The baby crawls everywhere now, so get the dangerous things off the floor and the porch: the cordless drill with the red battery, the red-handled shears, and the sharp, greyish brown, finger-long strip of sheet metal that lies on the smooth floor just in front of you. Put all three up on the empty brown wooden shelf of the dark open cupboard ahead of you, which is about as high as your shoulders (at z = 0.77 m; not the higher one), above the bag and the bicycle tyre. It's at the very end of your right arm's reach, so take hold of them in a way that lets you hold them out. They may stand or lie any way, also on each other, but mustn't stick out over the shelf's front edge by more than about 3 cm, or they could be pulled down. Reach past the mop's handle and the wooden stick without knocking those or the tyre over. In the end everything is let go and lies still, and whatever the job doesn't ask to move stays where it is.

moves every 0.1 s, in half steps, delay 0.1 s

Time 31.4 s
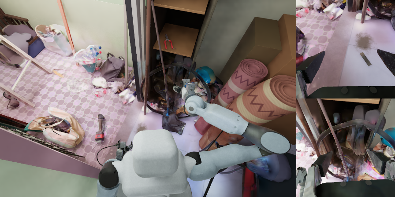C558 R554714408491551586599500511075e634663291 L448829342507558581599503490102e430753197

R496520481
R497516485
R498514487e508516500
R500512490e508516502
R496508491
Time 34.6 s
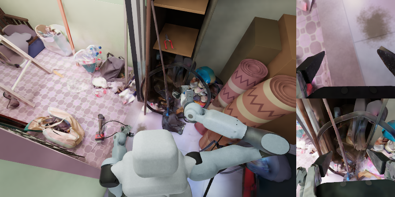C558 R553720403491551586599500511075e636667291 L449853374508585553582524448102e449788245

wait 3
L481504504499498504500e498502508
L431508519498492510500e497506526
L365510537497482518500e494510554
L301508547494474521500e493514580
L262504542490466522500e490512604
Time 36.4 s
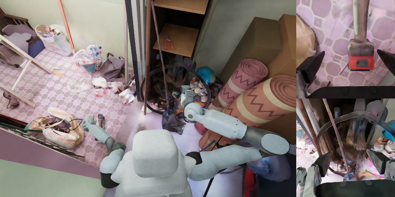C558 R553720403491551586599500511075e636667291 L365864376491599513600508505102e444777311

L535506521501496484500e496476534
L517502509502498492500e497490514
hold
hold
hold
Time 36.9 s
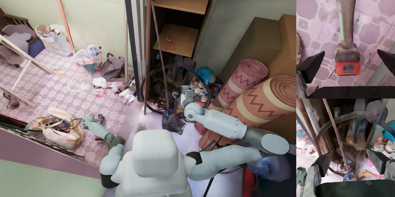C558 R554720403491551586599500511075e635667292 L370865379498599513600501507102e444773318

hold
R502502502e500502502
R504508509498502498500e497498507
R509516518e493494517
R511524527497504493500e489490526
R514538533496504491500e482488539
R512546541496504489500e478488549
R511556547494504489500e474490560
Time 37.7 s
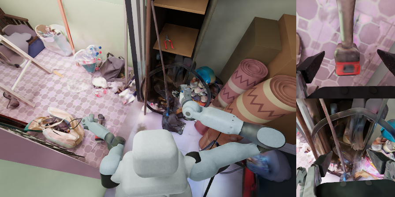C558 R556727409496553585599493508075e632665300 L370865379498599513600501507102e444773318

R507566550494504487500e468496569
R502578551494502487500e464504579
R493594549492500486500e459512586
R485606548493498484500e454524593
R473618544490496486500e449540598
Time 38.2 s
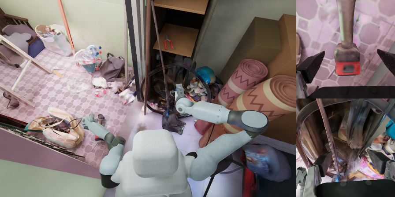C558 R554747422503556583598481509075e622667319 L370865379498599513600501507102e444773318

R463634536490496488500e446556600
R452644527492494488500e440572598
R438660515489490492500e438586592
R429670499489490494500e437602584
R420674483489490496500e433618573
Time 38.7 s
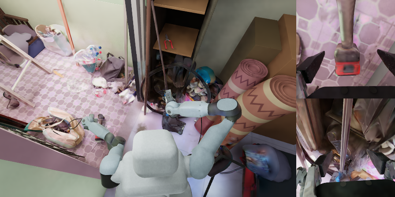C558 R540783428503562579595473518075e607685342 L370865379498599513600501507102e444773318

R410680462488490500500e431628560
R404682447487490502500e432638544
R402682426485490503500e432646528
R401674412484492507500e435646510
R400666397486494508500e434646493
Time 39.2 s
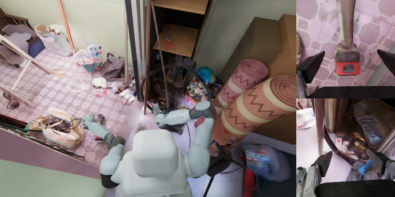C558 R517822415494569572593477529075e591715352 L370865379498599513600501507102e444773318

R402654383486496508500e435642479
R406642374484498509500e439634466
R412626373484500511500e446622455
R419610372486500510500e449612447
R428596376488500508500e452600444
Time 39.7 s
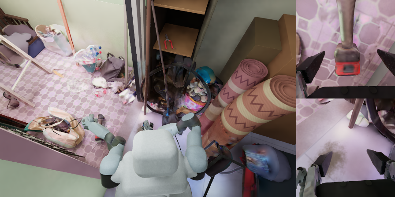C558 R489859382485576563593490535075e575749345 L370865379498599513600501507102e444773318

R437582382488502508500e458584443
R447566396488504508500e464570444
R454552410489504506500e471558450
R465538428491502504500e478544457
R477526449495502503500e484530468
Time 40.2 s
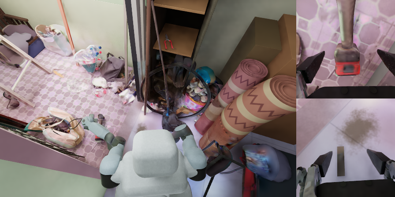C558 R475874356480581555594499534075e566767333 L370865379498599513600501507102e444773318

R489516471e489516482
R498508491e495506493
hold
R503502505
hold
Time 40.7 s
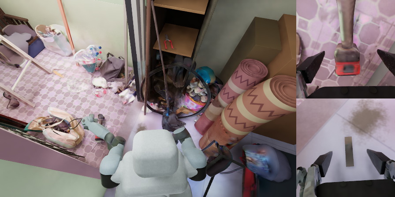C558 R473876353480581555594500533075e564770329 L370865379498599513600501507102e444773318

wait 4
R500512500
R500524498
R501526496
R501522496e505518476
R500516498e509518475
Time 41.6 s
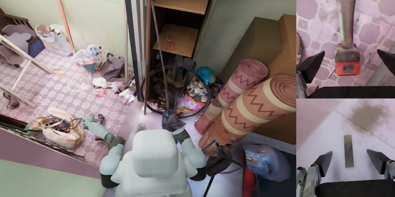C558 R473880353480581556594500534075e563772327 L370865379498599513600501507102e444773318

R503516496
R502512500498500500500
R500512500
R498508500e508512481
R498508498e508514477
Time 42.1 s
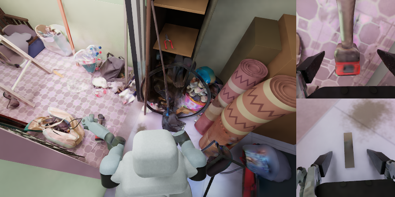C558 R473883353480581555594500534075e564774324 L370865379498599513600501507102e444773318

R503510496
R504506499500500500460
R502502500500500500460
R502502498500500500460
R503504494498500500460
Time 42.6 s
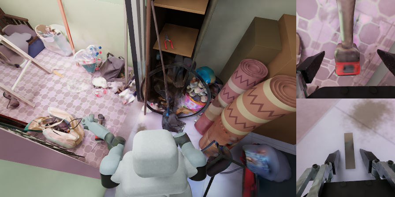C558 R473884353480581556594500534035e564776322 L370865379498599513600501507102e444773318

R503504494498500500465
R503502496498500500480
R503502496498500500482
R503502496498500498482
R503502496500500498482
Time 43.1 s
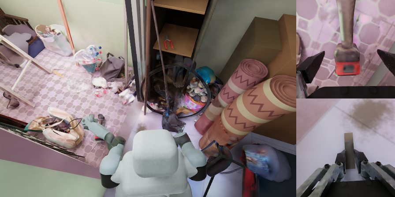C558 R473884353480581555594501534019e564776322 L370865379498599513600501507102e444773318

R503502496
R503502496
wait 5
R500486498
R500470498
R495424505
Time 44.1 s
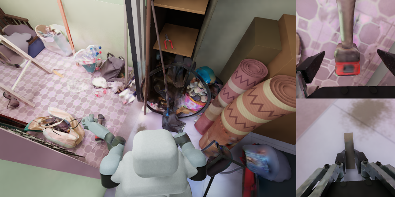C558 R475882351482582555594499533019e567775323 L370865379498599513600501507102e444773318

R491386513
R501374525503500507490e554472527
R516382532503500507490e561470520
R543392543503504505490
R549394550505506505490
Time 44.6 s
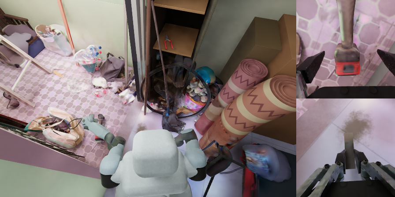C558 R482858355482582555595499532019e579768328 L370865379498599513600501507102e444773318

R555398555507506503490
R555398553507504503490
R555396553505504505490
R557396554507506505490
R556394556507506503490
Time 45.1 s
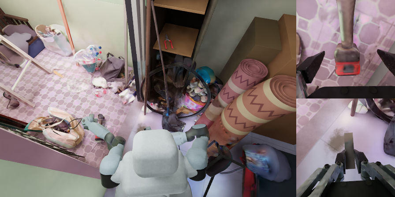C558 R499836367485580559596498527019e597755331 L370865379498599513600501507102e444773318

R557398552506504503490
R556394558509504504490
R556396556509506504490
R557396554507506503490
R559394554507506503490e559422489
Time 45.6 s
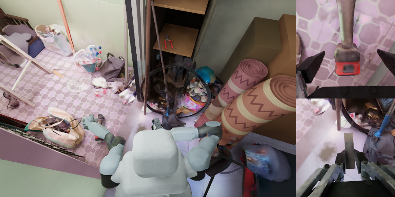C558 R517815377488578561598498522019e613740329 L370865379498599513600501507102e444773318

R558394556509504504490e558420485
R558394556510504502490
R559392554510506502490
R553390555509506504490
R549388554509506504490
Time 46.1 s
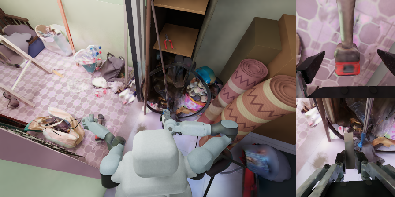C558 R533793388491577564599498516019e626724324 L370865379498599513600501507102e444773318

R546386556512506502490
R541382553512506502490
R537382550510506502490e519446483
R535378552512506502490e514446490
R535376553512508502490
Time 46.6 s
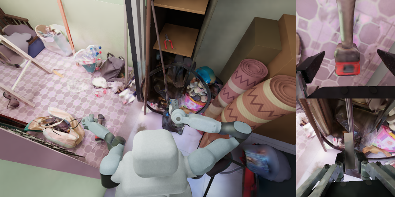C558 R545768399494574567599498511019e632712319 L370865379498599513600501507102e444773318

R529374552512508502490
R523372551512508500490
R519370548512510500490
R513368547512508502490e489438516
R511366547512508502490e487428516
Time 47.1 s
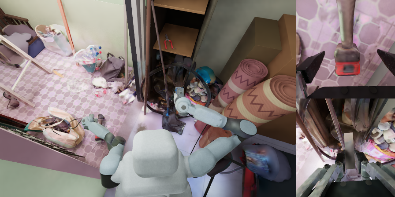C558 R551741409499570571600498503019e632702320 L370865379498599513600501507102e444773318

R516366546512510500490
R510368543510510500490
R510368543510510502490e477430514
R507372548512510502490e476424510
R512378553512510500490
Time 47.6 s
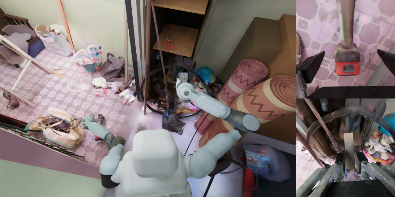C558 R554712419506566575600498494019e626687325 L370865379498599513600501507102e444773318

R506402566510510500490
R503418580510510502490
R497446579508510502490e460444519
R497462577508508502490e463442511
R500468573508508500490
